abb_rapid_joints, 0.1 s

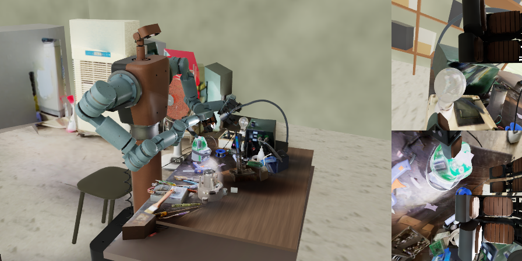R joints 134 -106 0 68 -20 -3 -133, 243 172 134, 17 -2 -98, -48 -87 -6, 68, tips -75 -65 114, -90 -144 119, -67 -157 116, -14 -82 62, 5 -92 53. L joints -92 -63 -136 66 -111 -131 -33, 366 419 144, 80 2 -60, 32 -86 40, 147, tips -81 47 121, -118 210 87, -92 222 82, -12 82 61, 8 92 53. Camera 862 -1613 842, -32 88 -34, 94 34 0
T_ROB_R: MoveAbsJ [134.5,-105.6,-0.3,68.4,-20.4,-2.5,-133.2], vmax, fine, tool0;
T_ROB_R: g_MoveTo 68.2;
T_ROB_R: Set_thumb [-74.7,-65.2,114.1];
T_ROB_R: Set_index [-90.1,-144.5,119.0];
T_ROB_R: Set_middle [-67.2,-157.4,115.9];
T_ROB_R: Set_ring [-14.2,-81.9,62.3];
T_ROB_R: Set_little [5.4,-92.0,53.0];
T_ROB_L: MoveAbsJ [-92.4,-63.1,-136.4,66.0,-110.9,-130.7,-32.5], vmax, fine, tool0;
T_ROB_L: g_MoveTo 146.7;
T_ROB_L: Set_thumb [-80.9,47.1,120.7];
T_ROB_L: Set_index [-118.1,210.3,86.7];
T_ROB_L: Set_middle [-92.4,222.3,82.1];
T_ROB_L: Set_ring [-12.1,82.3,61.0];
T_ROB_L: Set_little [8.3,91.6,52.8];

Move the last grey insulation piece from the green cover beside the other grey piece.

T_ROB_R: MoveAbsJ [134.1,-106.0,0.0,67.8,-20.6,-1.9,-133.5], vmax, fine, tool0;
T_ROB_R: g_MoveTo 72.6;
T_ROB_R: Set_thumb [-74.6,-65.6,113.8];
T_ROB_R: Set_index [-90.0,-144.4,119.0];
T_ROB_R: Set_middle [-67.2,-157.3,115.9];
T_ROB_R: Set_ring [-14.1,-81.5,61.5];
T_ROB_R: Set_little [5.4,-91.8,52.4];
T_ROB_L: MoveAbsJ [-92.6,-62.8,-136.5,65.7,-111.1,-130.9,-32.7], vmax, fine, tool0;
